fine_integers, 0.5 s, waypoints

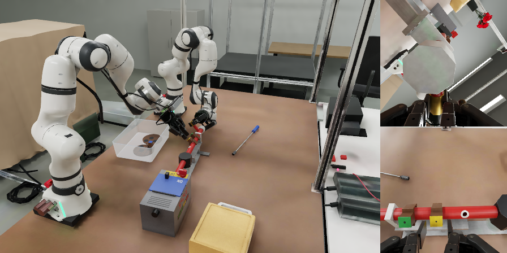R 299 -10 168, 69 4 -72, 6 -100 0, 38. L 291 120 173, -5 -99 13, 76 5 64, 21. Camera 767 -1175 890, -31 83 -47, 94 35 0
29934,-981,16760,-28942,-934,-11685,3758,29136,12028,17336,13620,5853,-7482,2133

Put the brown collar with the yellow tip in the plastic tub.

32396,-657,14339,-28886,-943,-11672,3823,29143,12028,17351,13622,5835,-7504,35
